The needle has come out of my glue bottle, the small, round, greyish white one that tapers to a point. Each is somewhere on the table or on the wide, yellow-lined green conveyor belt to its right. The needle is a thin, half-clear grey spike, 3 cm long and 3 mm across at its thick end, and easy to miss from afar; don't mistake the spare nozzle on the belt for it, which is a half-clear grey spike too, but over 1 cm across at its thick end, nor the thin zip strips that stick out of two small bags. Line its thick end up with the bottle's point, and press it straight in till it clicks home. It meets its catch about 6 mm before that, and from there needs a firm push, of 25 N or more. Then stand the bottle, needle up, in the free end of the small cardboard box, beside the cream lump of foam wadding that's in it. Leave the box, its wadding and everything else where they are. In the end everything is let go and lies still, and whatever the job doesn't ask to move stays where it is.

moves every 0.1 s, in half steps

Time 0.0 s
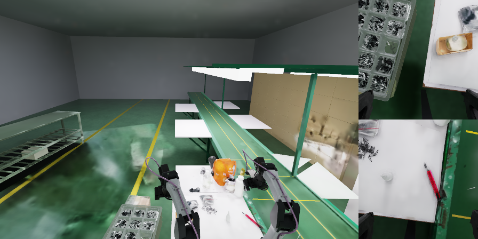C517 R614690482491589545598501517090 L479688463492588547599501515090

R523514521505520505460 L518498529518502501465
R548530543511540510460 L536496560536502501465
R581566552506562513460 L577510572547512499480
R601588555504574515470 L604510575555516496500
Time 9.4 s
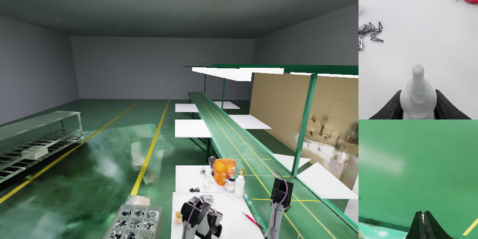C517 R672755493499600500538500407002 L563754473552554566579500438028

L502498498
L504498499
L504498499
hold
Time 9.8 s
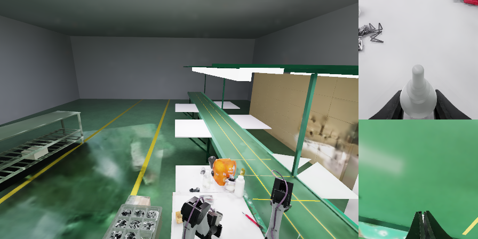C517 R672754493499600500538500407002 L563753473552553566578500438028

hold
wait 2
L500508500
L500514500497500504490
L500516500
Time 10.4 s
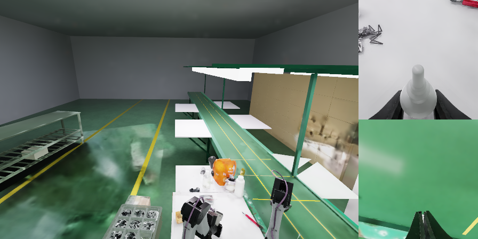C517 R672754493499600500538500407002 L563753473553552567578500438028

L498524498495500505490
L498530498493500505490
L498530498493500507490
L500532500493500507490
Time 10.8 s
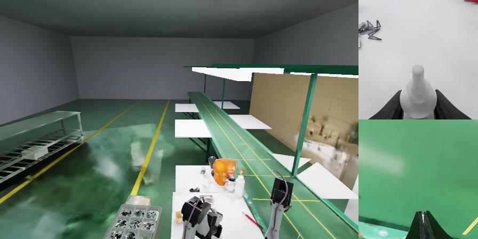C517 R672754493499600500538500407002 L563755473553554566578500438028

L500530500493500507490
L500530500493500507490
L502530502493500505490
L503530505493500505490
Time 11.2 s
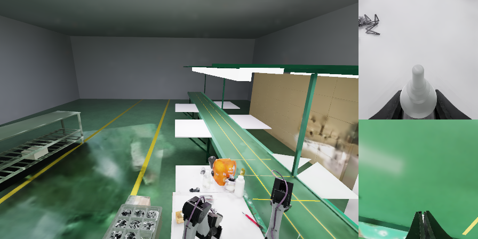C517 R672754493499600500538500407002 L563757472552556565578500438028

L504530503493500505490
L500536500491500507490
L500500500500500500490
hold
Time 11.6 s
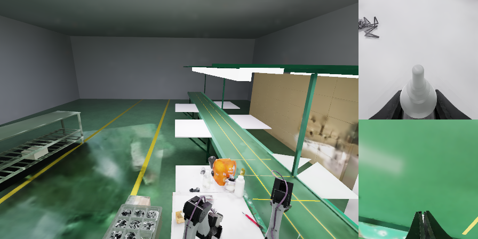C517 R672754492499600500538500407002 L564757474552555565578500438028

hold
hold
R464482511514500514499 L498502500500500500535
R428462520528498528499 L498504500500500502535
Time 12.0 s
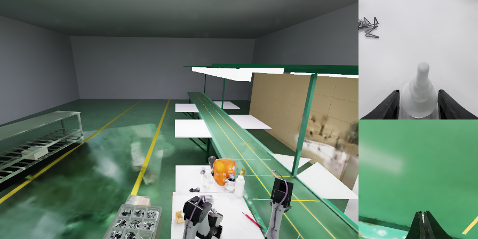C517 R672755492499600500538500407002 L564757473552554565578500438037

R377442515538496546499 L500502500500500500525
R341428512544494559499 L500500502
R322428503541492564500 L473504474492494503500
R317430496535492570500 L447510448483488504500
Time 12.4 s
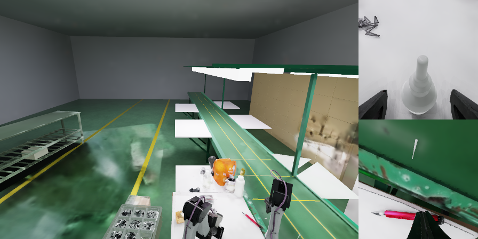C517 R653746490478596516537524410000 L563757473552555565578500438062

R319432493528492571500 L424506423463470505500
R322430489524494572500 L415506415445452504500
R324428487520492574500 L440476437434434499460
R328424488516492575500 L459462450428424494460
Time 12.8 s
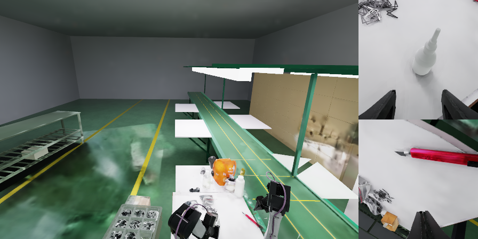C517 R624736487447581526531547417000 L555747463544563564588484455034

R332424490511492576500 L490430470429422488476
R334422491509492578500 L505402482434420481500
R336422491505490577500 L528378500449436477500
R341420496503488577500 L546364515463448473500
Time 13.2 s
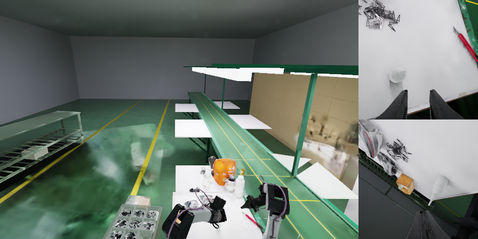C517 R599728484423559523520556420000 L564723465539569561591460487021

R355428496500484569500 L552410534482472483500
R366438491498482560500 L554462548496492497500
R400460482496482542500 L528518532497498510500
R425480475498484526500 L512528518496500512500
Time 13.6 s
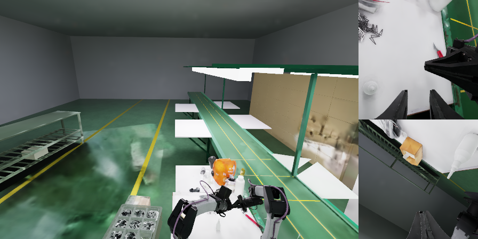C517 R580723480410542512516558420000 L572714471540568561588453494021

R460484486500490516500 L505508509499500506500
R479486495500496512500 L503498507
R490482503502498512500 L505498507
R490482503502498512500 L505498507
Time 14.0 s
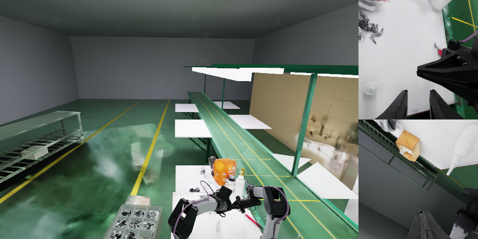C517 R577723478409541510517557420000 L572714471540568561588454493021

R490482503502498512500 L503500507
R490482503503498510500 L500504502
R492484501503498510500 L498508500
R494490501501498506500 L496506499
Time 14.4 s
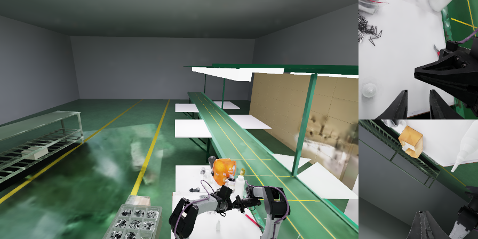C517 R577722478408537509515558420000 L573714472540568562589454493021

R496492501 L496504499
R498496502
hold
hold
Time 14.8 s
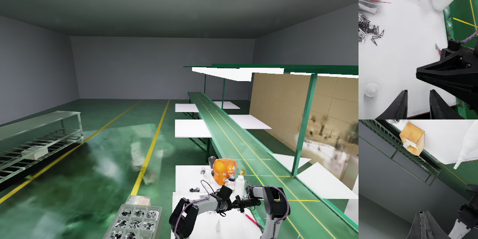C517 R576721478407536509515559420000 L572714472539569562589455494021

hold
hold
R540518490499506482520
R578536477497512463520
R631566486489516436515
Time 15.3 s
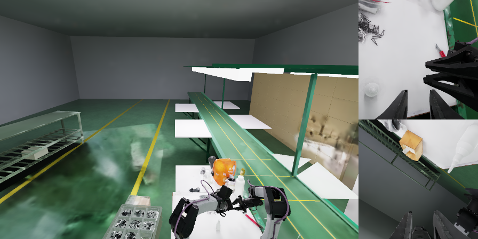C517 R580722478409539512515558420019 L572714472539569562589455494021

R664586499480514416500
R680594524476516410500
R691602537472522411500
R693602537472526413500
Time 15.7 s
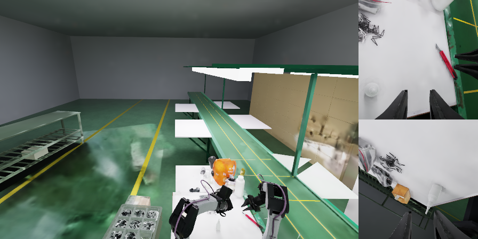C517 R608733486435573521523545414020 L572714472539569562589455494021

R694594540472528413500
R698586542474530413500
R702582543476532414500
R699578538476532416500
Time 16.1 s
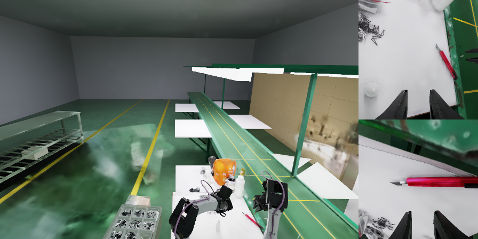C517 R634745494470593518525526407020 L572714472539569562589455494021

R697574534475532418500
R673570531476528428500
R654568528478526438500
R595568515478516467500
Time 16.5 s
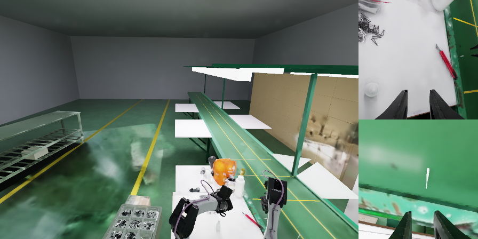C517 R656755502499599511520512403020 L572714472539569562589455494021

R548570503481508489500
R521550493484506498500
R516532486488504496500
R516514486493504495500
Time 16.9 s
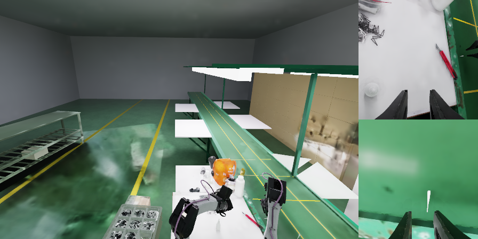C517 R658762503499600507519507402020 L572714472539569562589455494021

R518510488495504495500
R516510488495504495500
R516510488495504495500
R514510490495504495500
R512510490495502495500
R509508493495502495500
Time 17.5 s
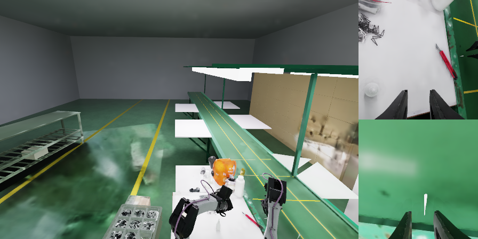C517 R659762502501600505518505402020 L572714472539569562589455494021

R505504495
R502502498
hold
hold
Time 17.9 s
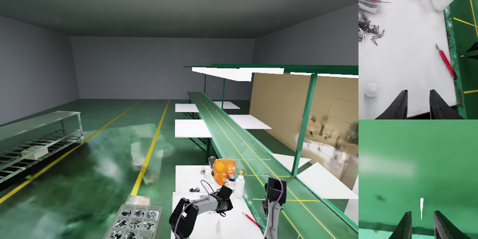C517 R660763501502600504518503402020 L572714472539569562589455494021

hold
R500506500
R498512502498500502500
R496516501
R496520501495498503500
R496518501
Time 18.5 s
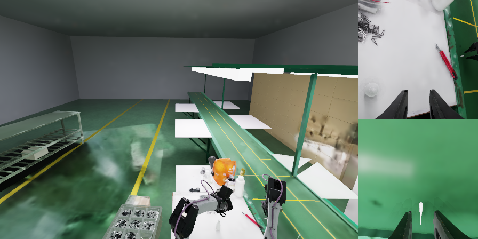C517 R660765501501600502517502402020 L572714472539569562589455494021

R495518503495498503500
R494514501
R494508501
R494502501
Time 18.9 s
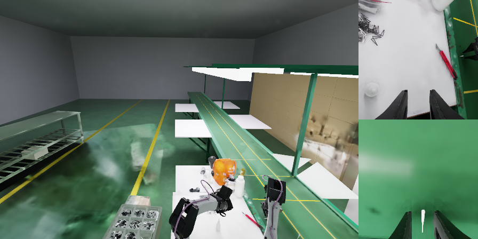C517 R660767501501600501517501402020 L572714472539569562589455494021

R494500501
R494500501
R494500501
R494500501
R494504501
R496508501
R496512501498498502500
R496516499
R496516499495500503500
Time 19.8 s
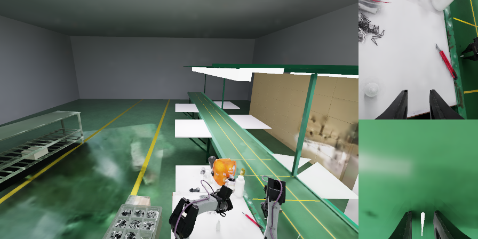C517 R660769501500600500518500402020 L572714472539569562589455494021

R498514502
R498514502
R500500500500500500500
R500500500
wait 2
R502506502
R503512505502500498500
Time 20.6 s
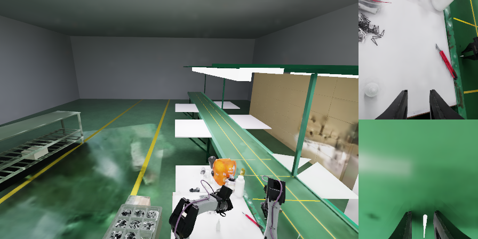C517 R660769502500600499518500402020 L572714472539569562589455494021

R502512502502500500480
R498512498500500500480
R495512491496500501494
R492512483493500503500
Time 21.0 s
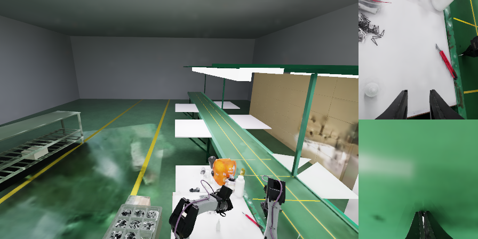C517 R661769503501600501518501402002 L572714472539569562589455494021

R489500478489500505500
R488488474489500507500
R487472476489500505499
R492458483493500503499
R500452498500500500499
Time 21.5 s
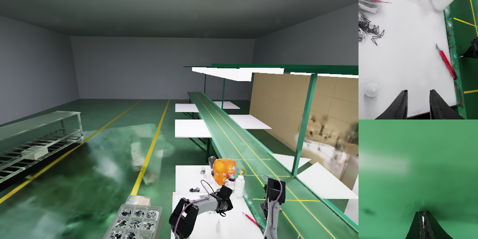C517 R660768501498600497518497402002 L572714472539569562589455494021

R505448511507500497499
R505454511507500497499
R503460507507500497499
R502466502
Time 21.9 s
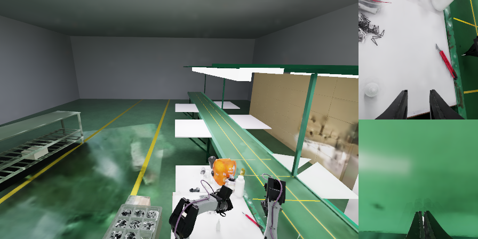C517 R660766502499600498518498402002 L572714472539569562589455494021

R500470500
R500470500
R500470500
R500474500
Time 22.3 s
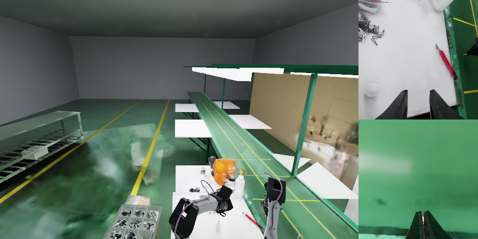C517 R660764502499600499518499402002 L572714472539569562589455494021

R500484498
R498498498
R499504496
R498506498
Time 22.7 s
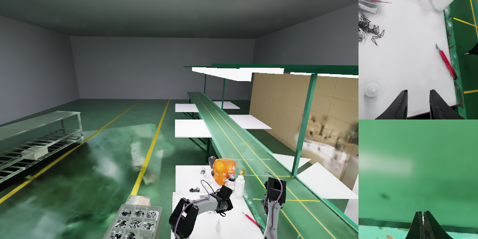C517 R660761502500600500518500402002 L572714472539569562589455494021

R500506498
R500506498
R500506498
R500506498
R500504498
R500504498
R500504498
R500504498
R500504498
R500504498
R500504498
R498504498
R498504498
R500504498
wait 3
R458476494505496519499
R417448488511492538499
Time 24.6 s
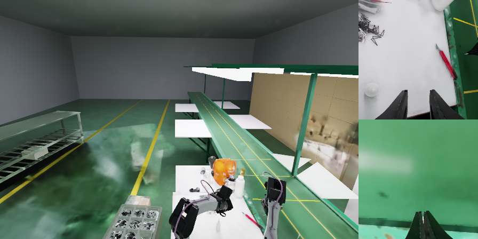C517 R658762501496600500518501402002 L572714472539569562589455494021

R364414477518488561499
R332378476526484576499
R317366478531482581499
R315372480533480581499
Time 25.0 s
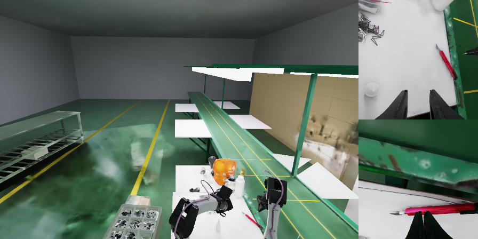C517 R641750498470595508520514403002 L572714472539569562589455494021

R317384478531480581499
R321390481533480579499
R324392485537482580499
R326392487541482581499
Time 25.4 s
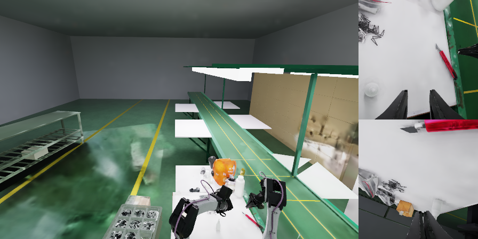C517 R616737494437577514519533408002 L572714472539569562589455494021

R330398490541482581499
R335402497545484581499
R345422482536482572499
R355436467527478562499
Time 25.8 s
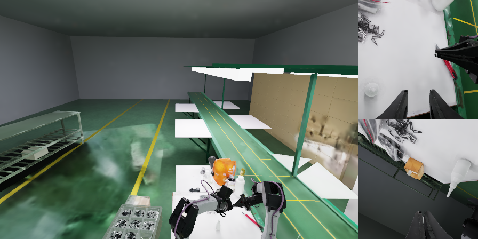C517 R587728487412545514513551415002 L572714472539569562589455494021

R399448455521480535499
R437456449518484515499
R472460468516492504499
R486466484512496504499
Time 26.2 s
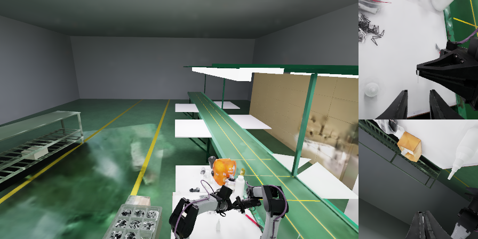C517 R578725480408538509515556419002 L572714472539569562589455494021

R490478497507496505499
R492484499505498505499
R492484499505498505499
R492484499505498505499
R492484499505498505499
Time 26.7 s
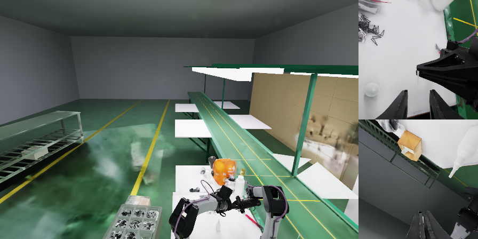C517 R577724480408538509515557419002 L572714472539569562589455494021

R494486499505498505499
R496488499503498505499
R498492500
R498494500
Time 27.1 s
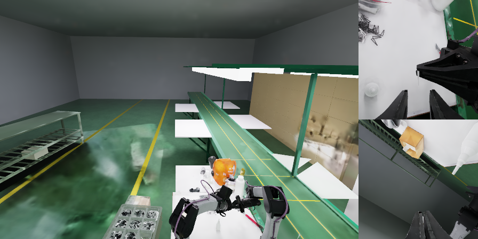C517 R577723479407537509515558420002 L572714472539569562589455494021

R500496502
hold
hold
hold
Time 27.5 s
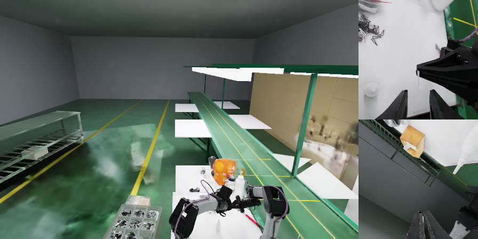C517 R577722479407536509515559421002 L572714472539569562589455494021

L504504503
L507508505500500502500
L511512508497500504500
L511516510
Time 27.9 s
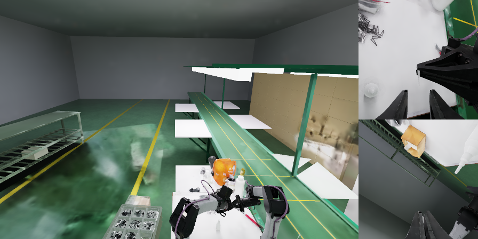C517 R577722480407536509515560421002 L573714472538569561589456494021

L510516512
L507518509497498504500
L508516513497498504500
L510516516
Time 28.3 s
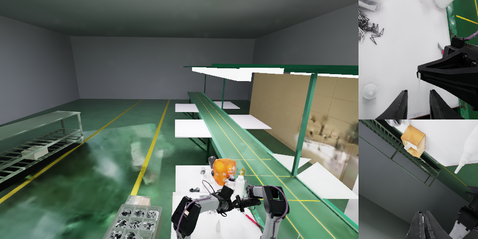C517 R577722480407536509515559421002 L574717473537571560590457495021

L508512513
L507514511497498504500
L506514513
L508516515497498506500
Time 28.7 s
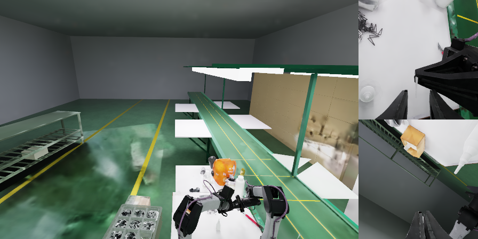C517 R577722480407536509515559421002 L575718475537571560590458495021

L506518513497498506500
L503514508
L499510506
L497508504
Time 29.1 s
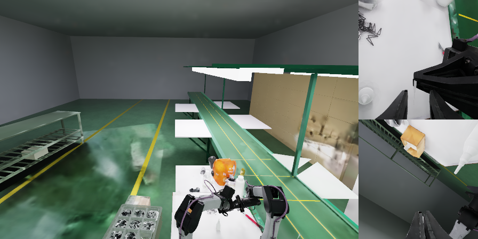C517 R577722480407536509515559421002 L576719476536572559591458495021

L497508504
L497508504
L497508504
L497508504
L499510506497498504489
L499510506497498504489
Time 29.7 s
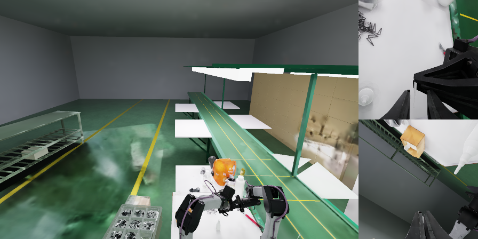C517 R577722480407536509515559421002 L577720476535572559591459496013

L501512508497498504494
L499512506
L501514508
R499498496 L500500500500500500500
